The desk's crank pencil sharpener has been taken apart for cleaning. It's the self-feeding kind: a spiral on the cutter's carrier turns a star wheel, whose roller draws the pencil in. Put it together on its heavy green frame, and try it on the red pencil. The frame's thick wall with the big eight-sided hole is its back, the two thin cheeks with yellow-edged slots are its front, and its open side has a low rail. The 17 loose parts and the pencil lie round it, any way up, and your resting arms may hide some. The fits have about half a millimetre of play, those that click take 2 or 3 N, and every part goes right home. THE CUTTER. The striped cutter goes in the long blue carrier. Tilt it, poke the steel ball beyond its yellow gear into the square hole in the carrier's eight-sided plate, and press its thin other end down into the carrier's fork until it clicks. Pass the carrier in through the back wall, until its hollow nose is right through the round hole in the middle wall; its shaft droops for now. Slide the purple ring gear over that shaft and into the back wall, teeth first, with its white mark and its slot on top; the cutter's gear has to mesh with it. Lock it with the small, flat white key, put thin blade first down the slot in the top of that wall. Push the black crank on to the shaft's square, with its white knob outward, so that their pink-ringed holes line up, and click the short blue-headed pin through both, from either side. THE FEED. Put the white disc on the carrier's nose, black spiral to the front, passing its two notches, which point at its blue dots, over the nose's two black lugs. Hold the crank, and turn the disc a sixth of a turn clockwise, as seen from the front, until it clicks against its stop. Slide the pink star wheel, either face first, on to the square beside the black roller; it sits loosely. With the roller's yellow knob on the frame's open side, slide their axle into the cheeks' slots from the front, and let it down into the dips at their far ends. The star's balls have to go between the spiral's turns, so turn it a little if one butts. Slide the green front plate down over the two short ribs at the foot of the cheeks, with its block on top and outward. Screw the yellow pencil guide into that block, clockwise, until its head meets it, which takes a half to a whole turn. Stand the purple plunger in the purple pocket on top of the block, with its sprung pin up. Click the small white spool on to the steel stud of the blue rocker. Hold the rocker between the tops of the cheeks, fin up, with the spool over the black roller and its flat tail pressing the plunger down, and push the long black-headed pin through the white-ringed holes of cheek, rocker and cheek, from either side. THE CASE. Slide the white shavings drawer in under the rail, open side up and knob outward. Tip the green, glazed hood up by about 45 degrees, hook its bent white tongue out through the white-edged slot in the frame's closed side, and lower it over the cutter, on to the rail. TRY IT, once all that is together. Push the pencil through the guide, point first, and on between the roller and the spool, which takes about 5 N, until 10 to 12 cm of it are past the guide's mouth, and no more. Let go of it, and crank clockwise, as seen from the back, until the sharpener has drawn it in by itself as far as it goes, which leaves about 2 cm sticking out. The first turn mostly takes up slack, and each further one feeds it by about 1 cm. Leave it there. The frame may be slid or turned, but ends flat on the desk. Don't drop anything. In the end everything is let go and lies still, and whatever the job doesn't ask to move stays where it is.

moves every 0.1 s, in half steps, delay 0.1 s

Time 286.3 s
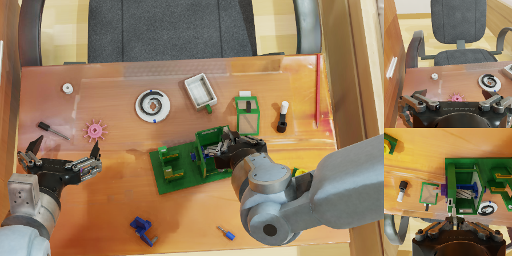C572 R518744328484577562403499476007e603633298 L446742327510560579599498489103e438686178

R517528483492500496494
R519528481492500496494
R519530481494500496494
R519530481494500494494
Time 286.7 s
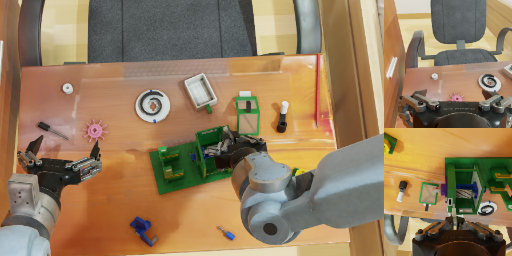C572 R518744329483577562403498476007e603633298 L446742327510560579599498489103e438686178

R519528481494502494494
R519528481492502494494
R519528481492502496494
R519528481492500496494
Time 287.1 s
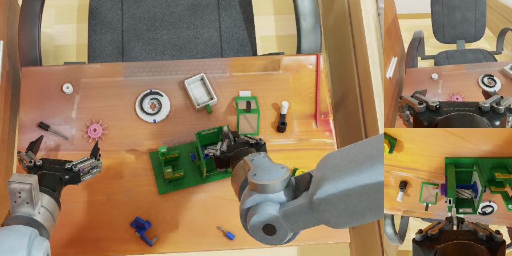C572 R518744329484577562403499476007e603633298 L446742327510560579599498489103e438686178

R519528481494500496494
R519530481494500494494
R519530481494500494494
R519528481492500494494
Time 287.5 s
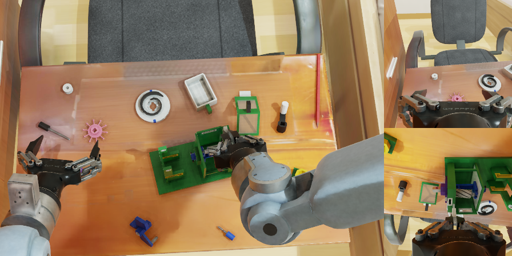C572 R518744329483577562403498476007e603633298 L446742327510560579599498489103e438686178

R519528481492500496494
R519528481492500496494
R519528481494502494494
R519530479494502494494
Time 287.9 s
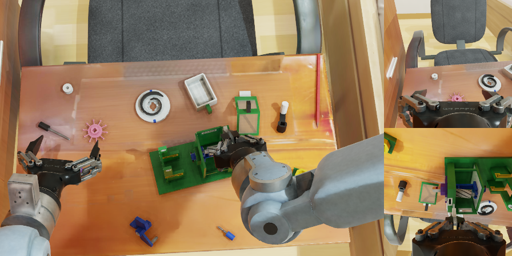C572 R518744329483577562403498476007e603633298 L446742327510560579599498489103e438686178

R519528479494500496494
R519528481492500496494
R519528479492500496494
R519528479492500494494
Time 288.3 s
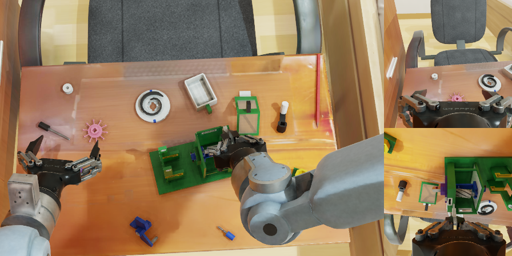C572 R518744329483577562403498476007e603633298 L446742327510560579599498489103e438686178

R519528479492500494494
R519528479492500494494
R521522479494502494494
R521516479494502494494
R521512477494500496494
R521506477494500496494
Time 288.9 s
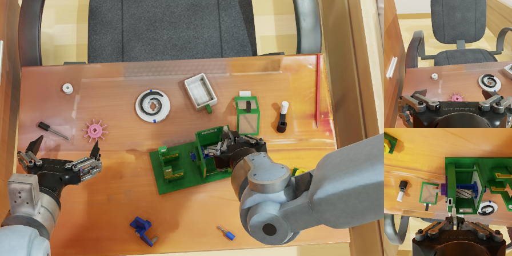C572 R518744329484577562403499476007e603633298 L446742327510560579599498489103e438686178

R519500481494500496494
R513494485
R508496492
R502496498
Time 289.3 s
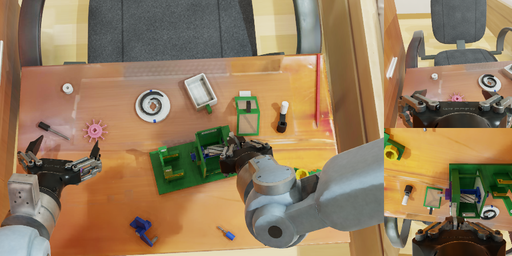C572 R521743326485579560403500476007e604632297 L446742327510560579599498489103e438686178

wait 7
R498500502
R498502502502500502494
hold
R500506500
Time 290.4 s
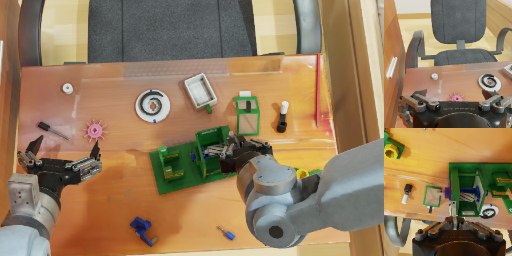C572 R521743326485578560403500476007e605631297 L446742327510560579599498489103e438686178

R500506502
R500506502
R498506500
R498506500
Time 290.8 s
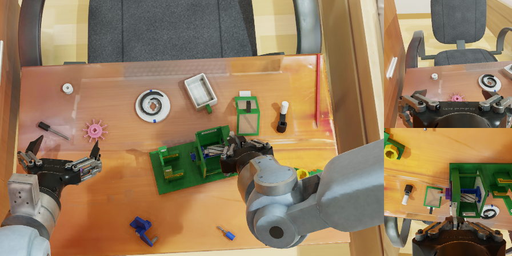C572 R521744326485578560403500476007e605632297 L446742327510560579599498489103e438686178

R498506500
R498506500
R498506500e502514494
R498506500e502514494
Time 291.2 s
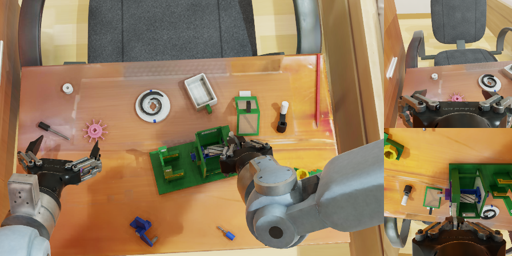C572 R521744326484578560403499476007e605632297 L446742327510560579599498489103e438686178

R500506498
R500506498
R500504498
hold
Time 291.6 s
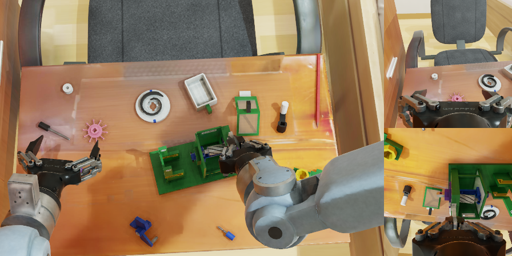C572 R521745326485578560403499476007e605634296 L446742327510560579599498489103e438686178

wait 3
R500504498
R500506498
R500508498
R500508498
R500508498
R500506498
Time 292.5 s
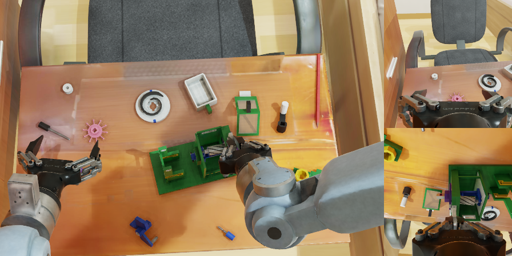C572 R521746326485578560403499476007e605634296 L446742327510560579599498489103e438686178

R500508498
R500508498
R500508498
R500508498
